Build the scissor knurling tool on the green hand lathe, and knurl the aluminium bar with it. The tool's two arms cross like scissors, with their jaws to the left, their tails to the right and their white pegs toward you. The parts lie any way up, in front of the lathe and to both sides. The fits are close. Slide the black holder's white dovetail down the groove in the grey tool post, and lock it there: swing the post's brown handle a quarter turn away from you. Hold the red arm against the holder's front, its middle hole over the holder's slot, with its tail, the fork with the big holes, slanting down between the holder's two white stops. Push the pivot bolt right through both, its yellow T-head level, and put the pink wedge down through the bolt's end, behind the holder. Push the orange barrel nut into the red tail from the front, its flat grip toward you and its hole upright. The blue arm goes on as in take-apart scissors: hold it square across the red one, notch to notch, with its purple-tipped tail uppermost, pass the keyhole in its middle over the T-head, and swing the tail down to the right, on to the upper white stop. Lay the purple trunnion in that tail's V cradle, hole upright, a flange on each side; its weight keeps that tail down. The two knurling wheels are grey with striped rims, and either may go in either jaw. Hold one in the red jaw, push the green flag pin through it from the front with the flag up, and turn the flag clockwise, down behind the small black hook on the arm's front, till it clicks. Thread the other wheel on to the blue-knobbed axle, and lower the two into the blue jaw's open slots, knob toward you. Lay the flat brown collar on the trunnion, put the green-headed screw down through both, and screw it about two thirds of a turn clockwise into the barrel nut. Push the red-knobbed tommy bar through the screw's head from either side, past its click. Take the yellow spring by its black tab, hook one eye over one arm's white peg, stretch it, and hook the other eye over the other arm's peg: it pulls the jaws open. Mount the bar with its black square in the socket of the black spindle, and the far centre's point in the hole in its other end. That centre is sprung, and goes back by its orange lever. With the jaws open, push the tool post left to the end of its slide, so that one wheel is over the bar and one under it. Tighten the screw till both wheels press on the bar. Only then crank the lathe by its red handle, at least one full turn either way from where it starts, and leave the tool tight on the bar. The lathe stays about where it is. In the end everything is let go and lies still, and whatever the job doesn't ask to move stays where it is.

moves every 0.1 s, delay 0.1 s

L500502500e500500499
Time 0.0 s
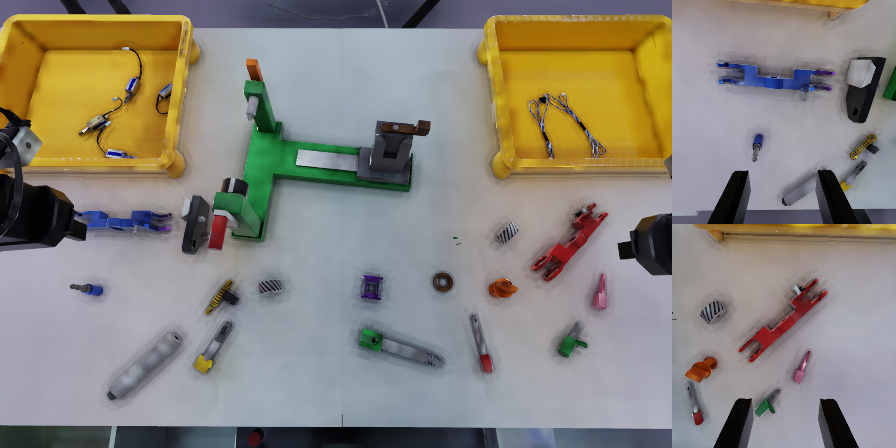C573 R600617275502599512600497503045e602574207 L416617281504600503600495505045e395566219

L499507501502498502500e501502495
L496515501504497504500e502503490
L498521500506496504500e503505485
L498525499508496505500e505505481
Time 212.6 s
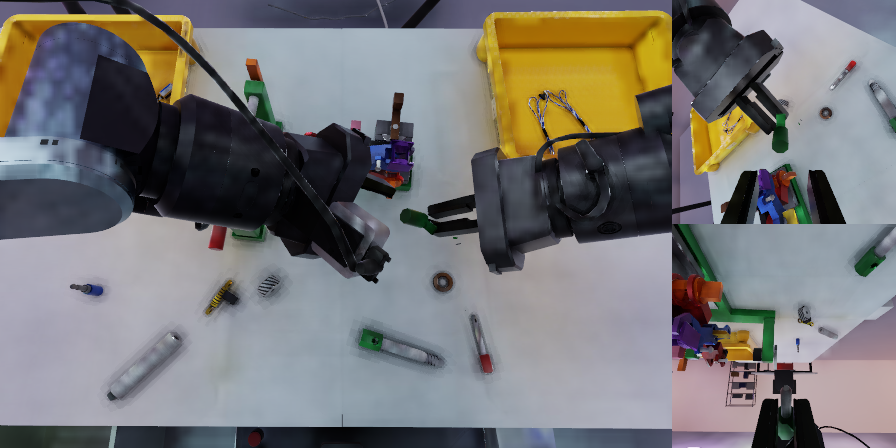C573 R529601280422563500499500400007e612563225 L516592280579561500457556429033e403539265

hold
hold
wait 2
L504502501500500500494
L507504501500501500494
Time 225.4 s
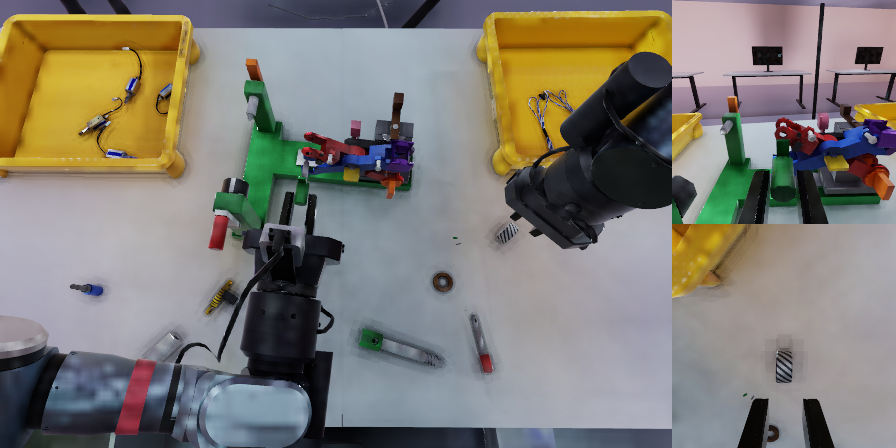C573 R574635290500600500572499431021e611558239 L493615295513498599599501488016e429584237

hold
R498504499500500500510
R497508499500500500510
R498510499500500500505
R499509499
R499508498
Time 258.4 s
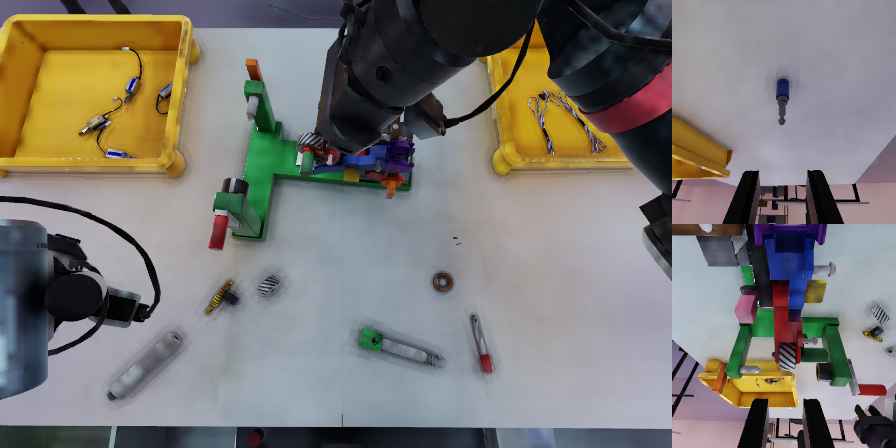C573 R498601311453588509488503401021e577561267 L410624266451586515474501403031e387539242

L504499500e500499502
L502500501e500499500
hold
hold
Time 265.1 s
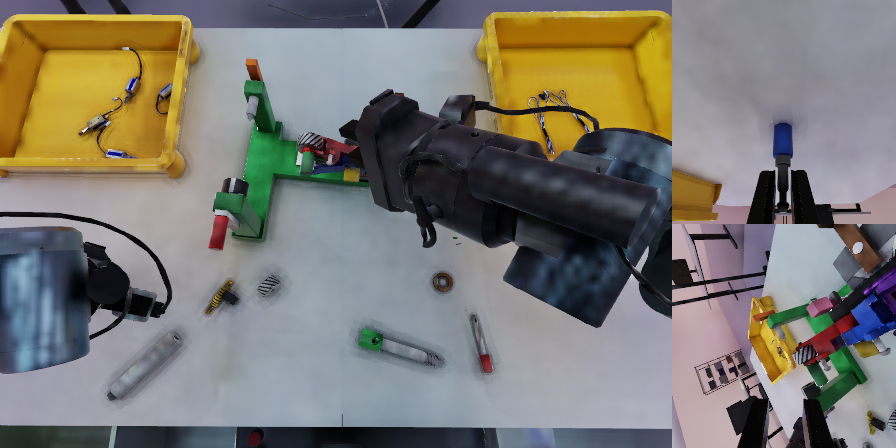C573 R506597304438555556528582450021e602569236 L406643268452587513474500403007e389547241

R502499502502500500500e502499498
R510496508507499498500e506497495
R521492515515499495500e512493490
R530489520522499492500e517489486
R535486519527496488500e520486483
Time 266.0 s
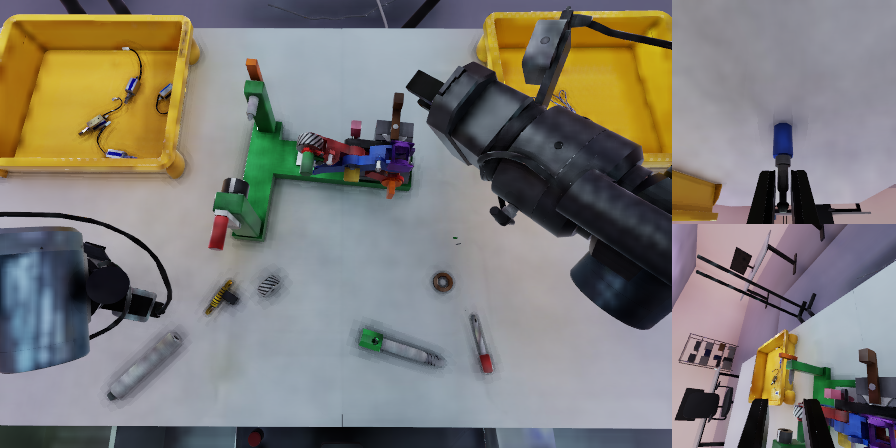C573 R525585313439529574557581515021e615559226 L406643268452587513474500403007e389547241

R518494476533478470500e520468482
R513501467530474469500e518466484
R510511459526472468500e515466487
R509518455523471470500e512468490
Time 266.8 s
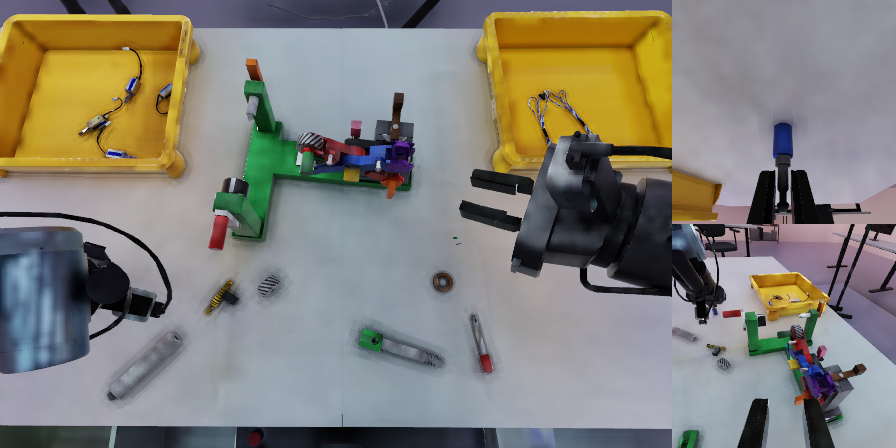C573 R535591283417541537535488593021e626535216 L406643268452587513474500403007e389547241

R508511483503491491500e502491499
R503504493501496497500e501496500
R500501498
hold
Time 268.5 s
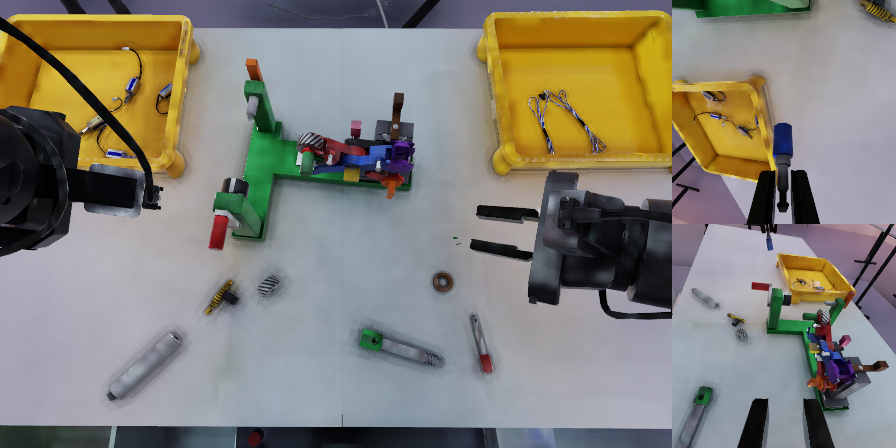C573 R538595276417549528522481596021e627531216 L432596289485594530485528405007e385518244

hold
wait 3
L508502502501502498493e500502501
L527510507502507493493e502512506
L553520511503515485493e506527512
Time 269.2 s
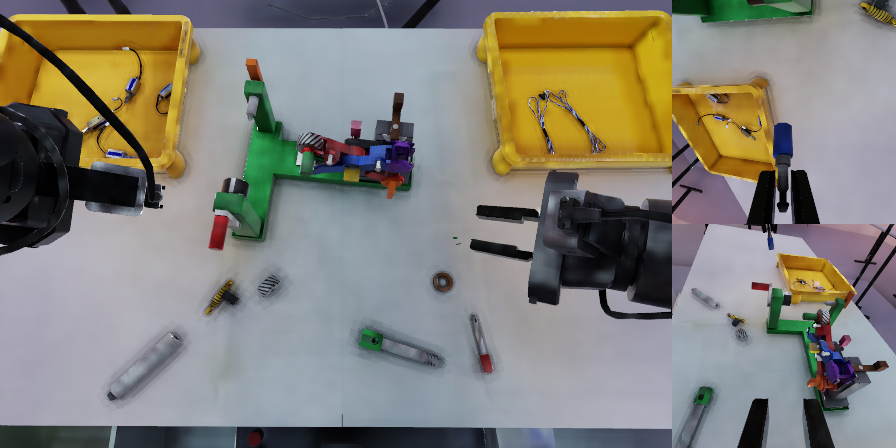C573 R538595276417549528522481596021e627531216 L437596291491594533481531407007e386522245

L575526511505520480493e509539514
L592525507506523476493e515548516
L605519498507526473493e520554514
L607509489509525472493e525555510
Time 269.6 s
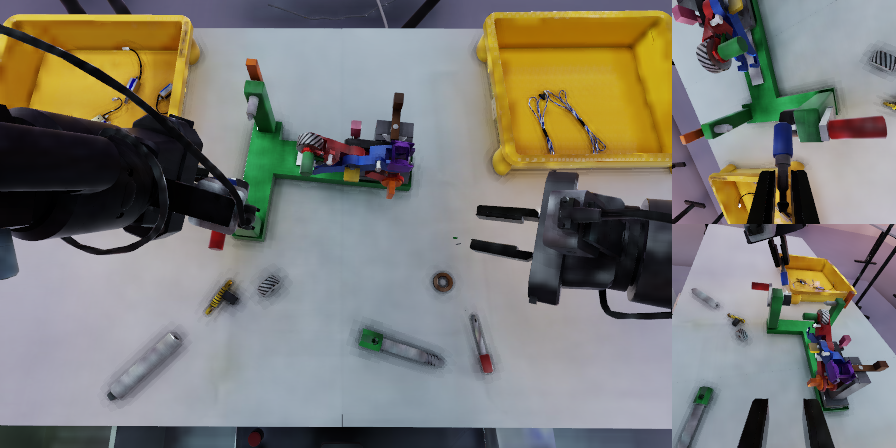C573 R538595276417549528522481596021e627531216 L469604294529588538466547419007e391535250

L605499479510524472493e528553506
L594490473510522473493e529548502
L578484472509518477493e527541498
L557485476507513483493e522531497
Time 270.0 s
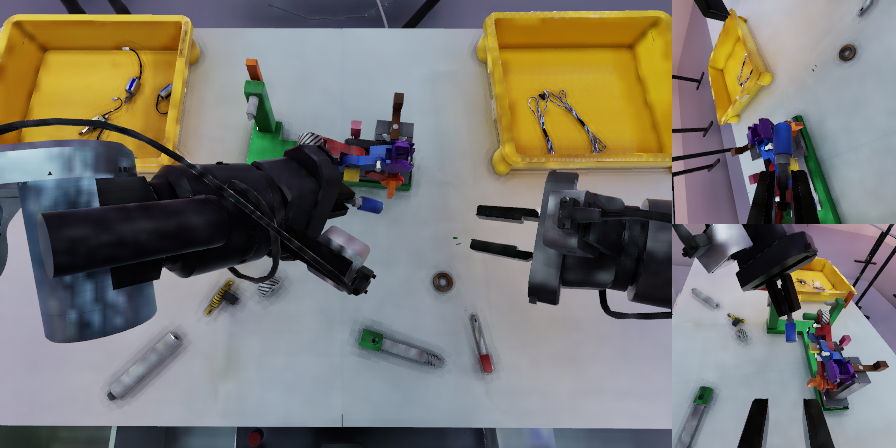C573 R538595276417549528522481596021e627531216 L511601286572561533465573442007e401555253

L534490484504507489493e514518498
L512498494501502496493e505507498
L501501499
hold
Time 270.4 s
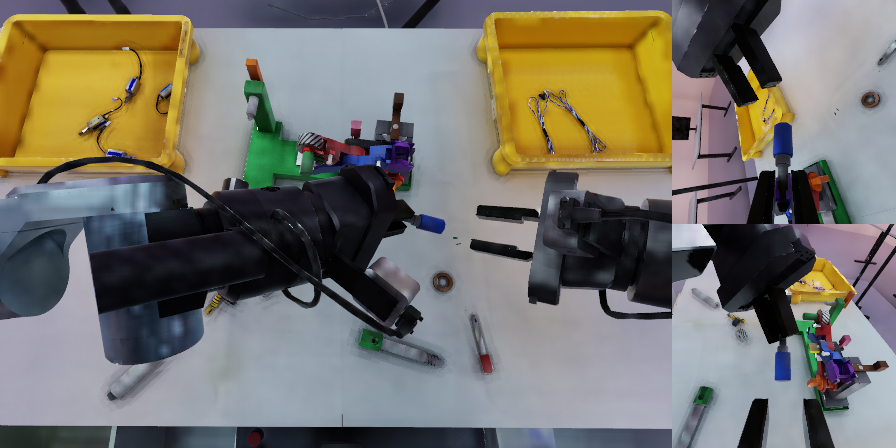C573 R538595276417549528522481596021e627531216 L523597281583549528470580449007e406563252

hold
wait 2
R497502501500500500506
R493504501500500500506
R492504502
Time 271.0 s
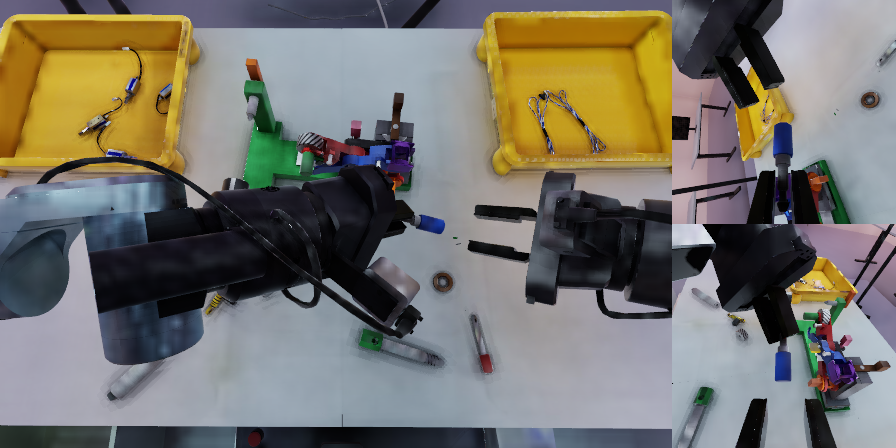C573 R537596276417549528522481596025e627531217 L523598281583549528470580449007e406563252

R492503502
R493503502
R494503501501499500500
R495502501
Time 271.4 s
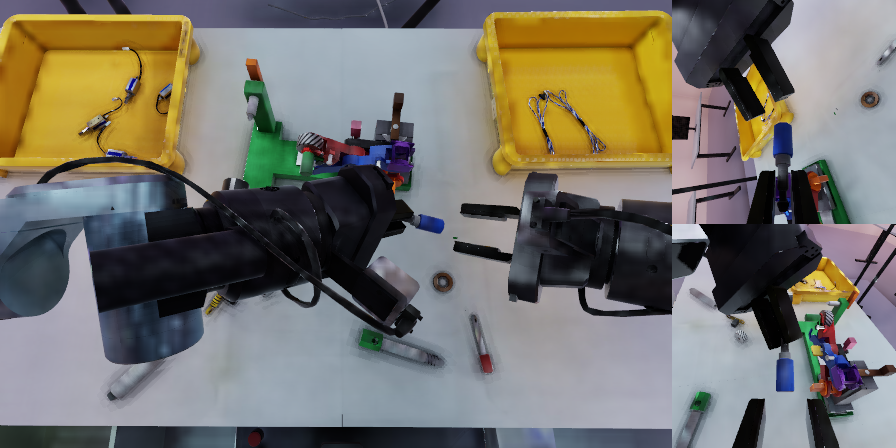C573 R534597277417549528521481596027e627533219 L523598281582549528470580449007e406563252

R495502501
R495502501
R496502502
R497501502
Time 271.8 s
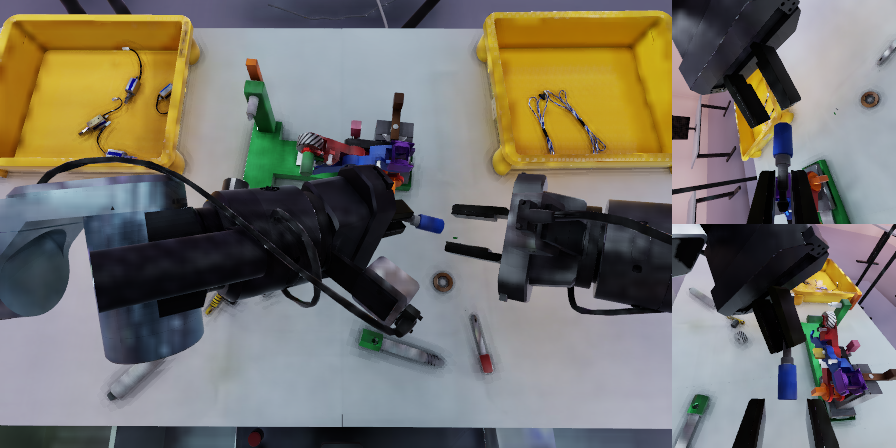C573 R532598277417549528521481596027e626535221 L523598281582549528470580449007e406563252

R497501501
R497501501
R497501501
R497501501
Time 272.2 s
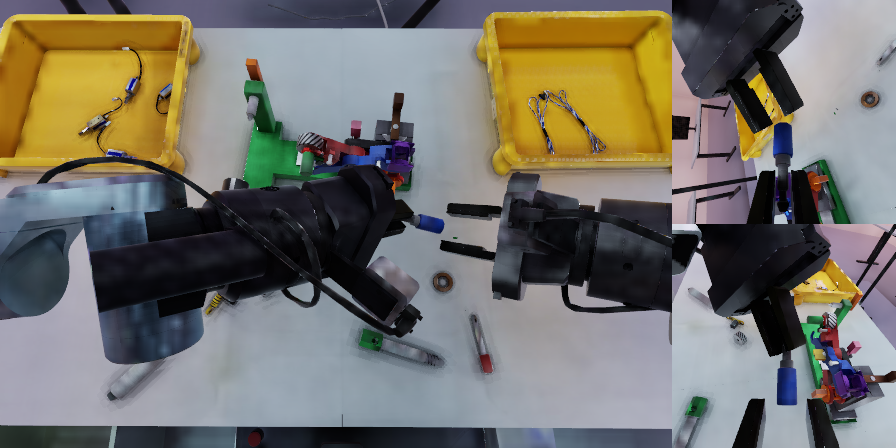C573 R531599278417549528521481596027e626535222 L523598281582549528470580449007e406563252

R497501501
R498501501
R498501501
R497501501
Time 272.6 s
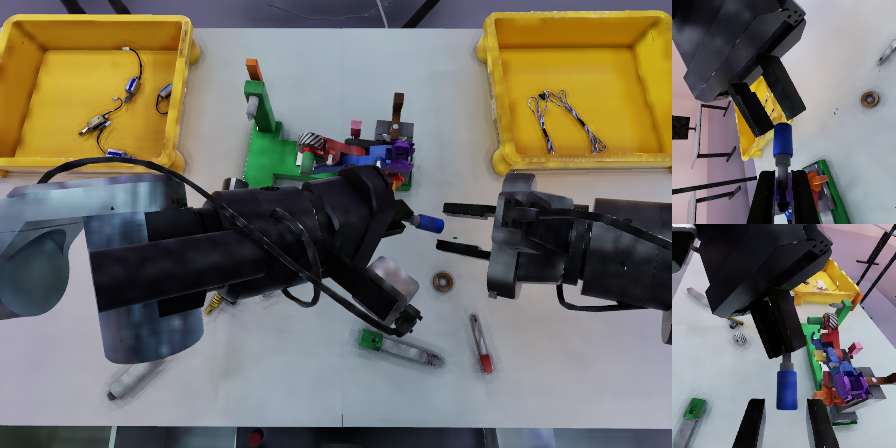C573 R530600278417549528521481596027e626536223 L523598281582549528470580449008e406563252

R497501501
R498501501
R498501501
R497501501
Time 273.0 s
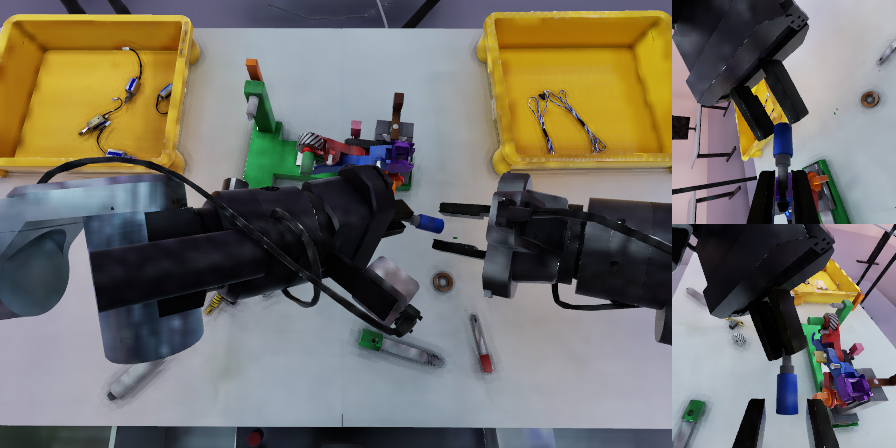C573 R530600278417549528521481596027e625537224 L523598281582549528470580449008e406563252

R497501501
hold
hold
hold
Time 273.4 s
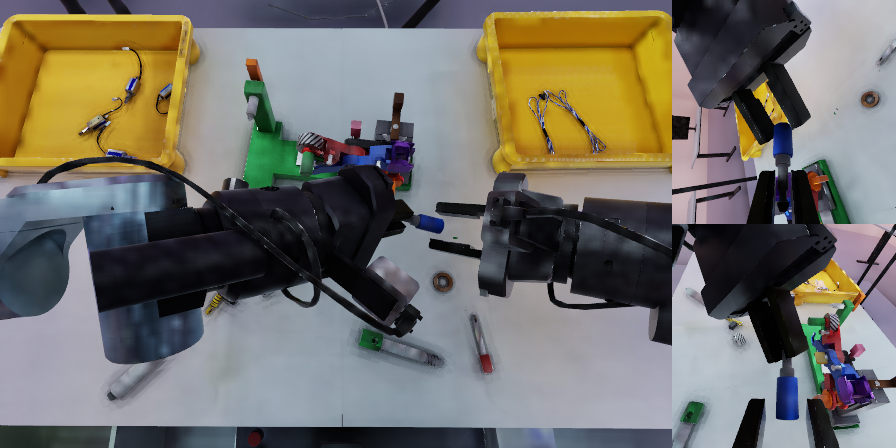C573 R529600278417549528521480596027e625537225 L523598281582549528470580449008e406563252

hold
R500500501501500500473
R500500500501500500473
R500500500500500500485
R500500500500500500485
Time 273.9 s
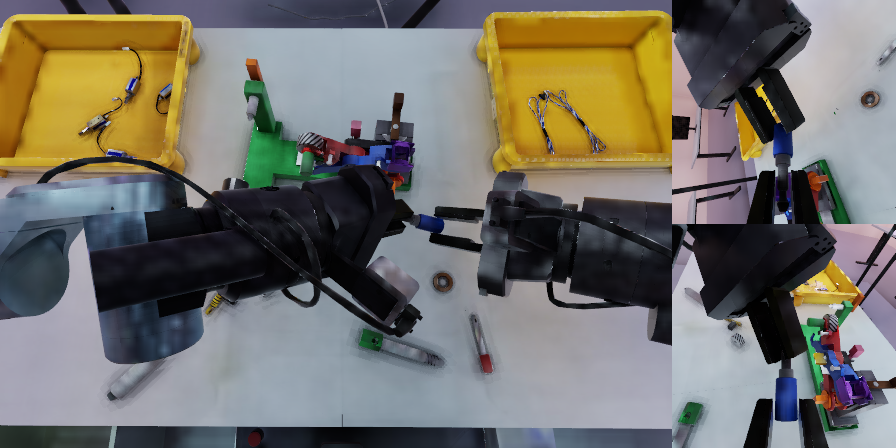C573 R529600279417548528521480596015e625537225 L523598281582549528470580449007e406563252

R500500500500500500485
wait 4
L500500500500500500516
L500500500500500500516
L500500500500500500511
hold
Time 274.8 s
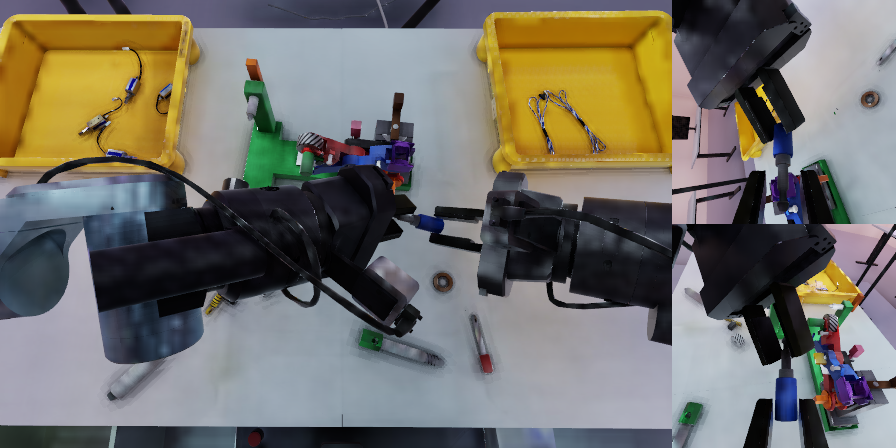C573 R529600279417548528521480596015e625537225 L523598281582549528470580449022e406562252

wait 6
L494497498e494497497
L483490494e484490491
L482487492e481487490
L491493495e490493495
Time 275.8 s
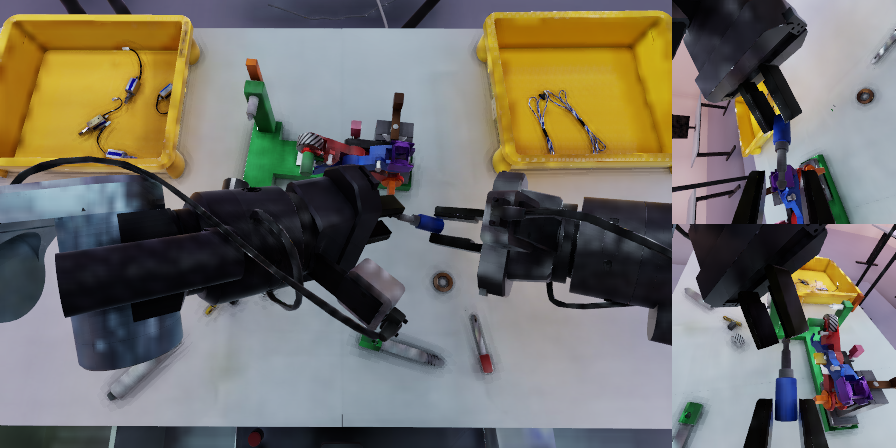C573 R529600279417548528521480596015e625537225 L518595279582549529470580449022e403560250

L498497498
L501498498
L501498498
L501497498
L501497498
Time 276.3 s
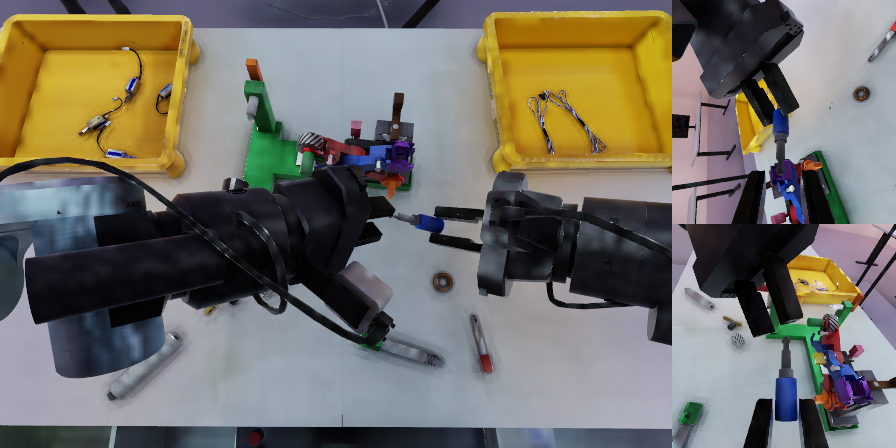C573 R529600279417548528521480596015e625537225 L517595279582549529470580449022e401559249

hold
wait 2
L499501493499500502500e500497503
L494503481498500507500e499490510
L493503478498501508500e499487511
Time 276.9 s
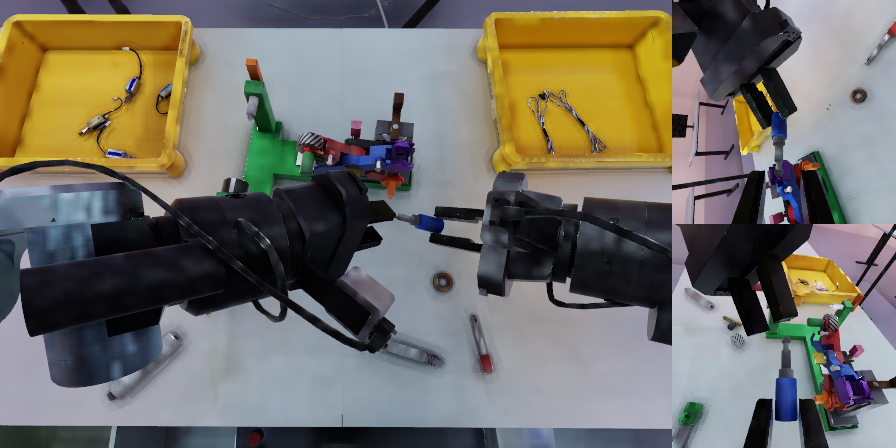C573 R529600279417548528521480596015e625537225 L516595277581552528468579447022e401558250

L496500489500501504500e500493507
L499500498
hold
hold
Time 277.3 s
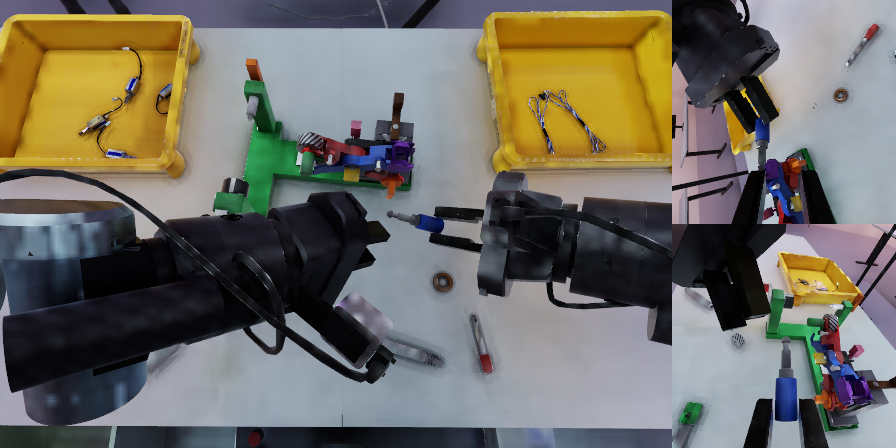C573 R529600279417548528521480596015e625537225 L515595273578556527464576447022e401555252

hold
L500505499498500502500e502500503
L499518498495499506500e508502508
L496535495492498512500e515505513
L491549491489497518500e521506518
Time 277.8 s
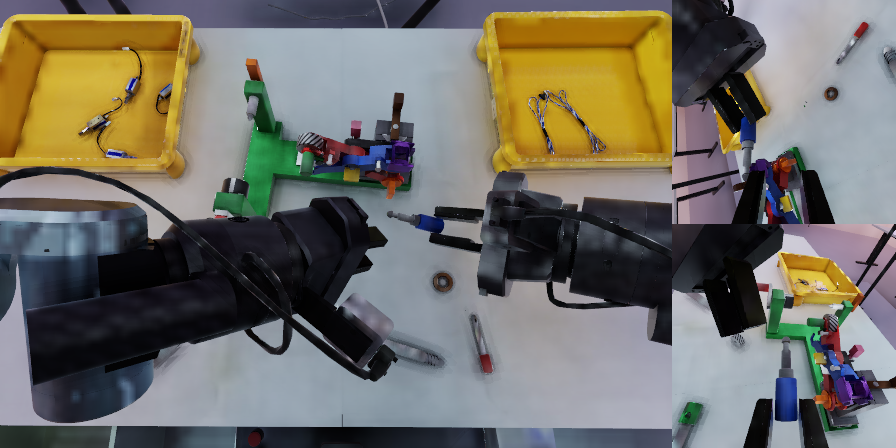C573 R529600279417548528521480596015e625537225 L514601272574563525459571442022e403556254

L486557487488497523500e528506522
L478559485490498528500e533505524
L468556485492499532500e536502525
L460549488495500533500e537499524
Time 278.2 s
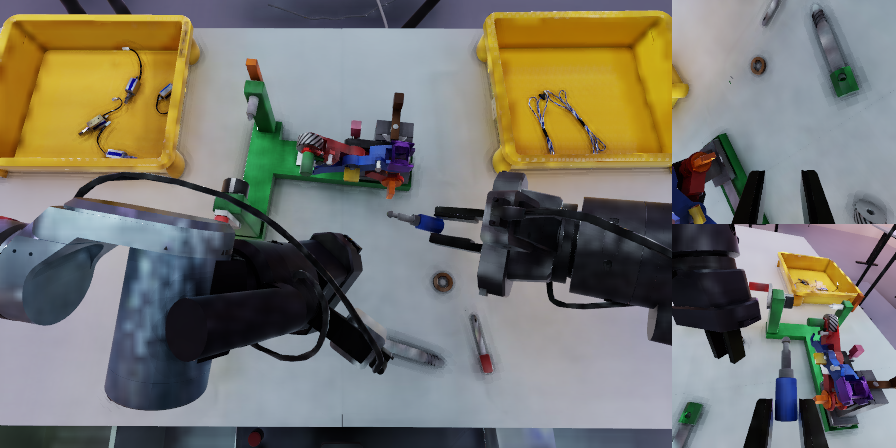C573 R529600279417548528521480596015e625537225 L503628265537592514439536430022e416557264

L455538495500501533500e537497522
L454526502503501532500e535495519
L459515507504501527500e530494515
L468507510504501520500e522494511
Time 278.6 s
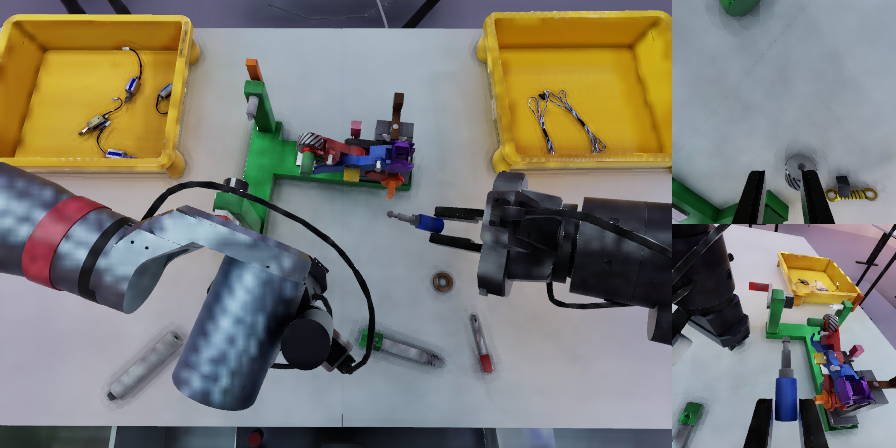C573 R529600279417548528521480596015e625537225 L483640264493598516429506430022e428556271

L481503508503501512500e513496506
L494501504502501505500e506499502
hold
hold
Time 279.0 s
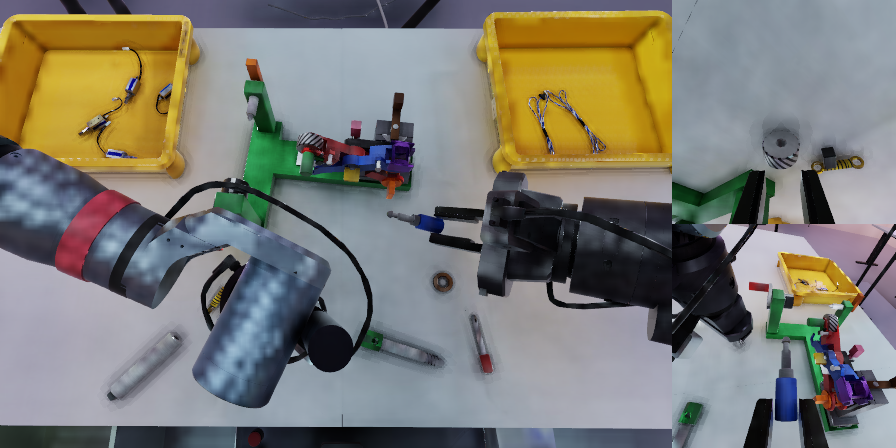C573 R529600279417548528521480596015e625537225 L478640266483597519427500431022e433555274

hold
hold
hold
hold
L499502501500500500523
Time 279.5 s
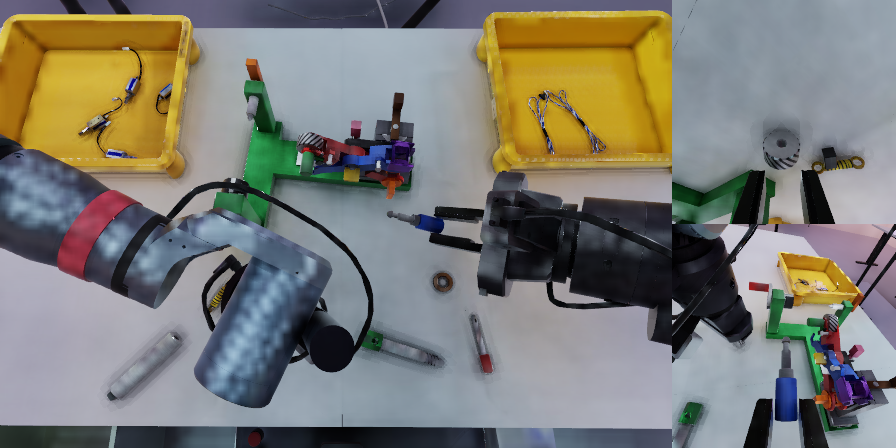C573 R529600279417548528521480596015e625537225 L478640266482597519427500431022e433555274

L499504502500500500523
L499505502499501500511
L498505501
L497505501
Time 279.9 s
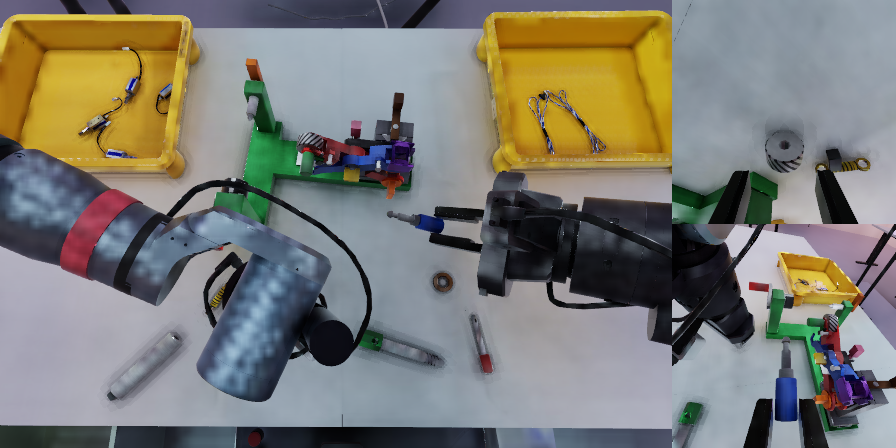C573 R529600279417548528521480596015e625537225 L478642267483597519427500432044e433555273

L497505501
L497506501e494507494
L498507501e494508493
L497507501
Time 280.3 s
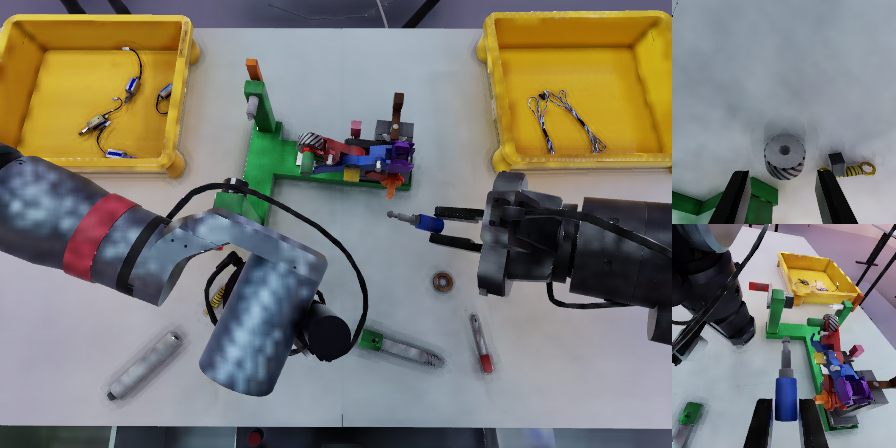C573 R529600279417548528521480596015e625537225 L478644268483597519426500432044e432557272

L498507501
L498506501
L498506500
L499505500
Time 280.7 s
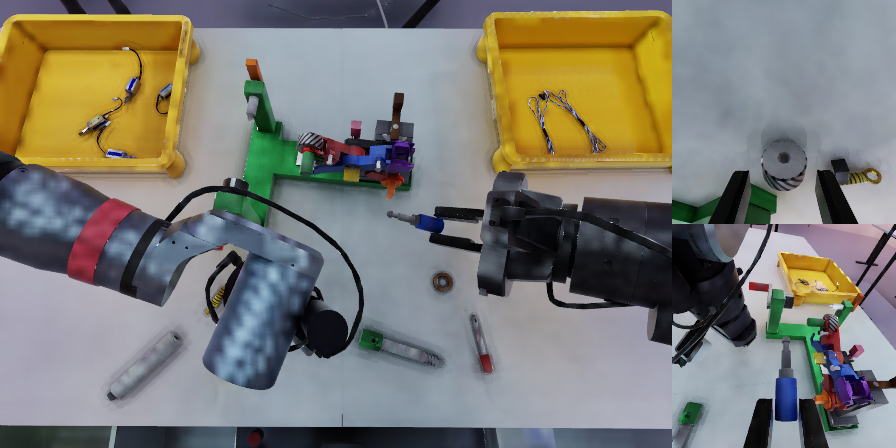C573 R529600279417548528521480596015e625537225 L477646268482597519427500432044e431558271

L499505499
L500504499
L500504499
L500504499e496506495
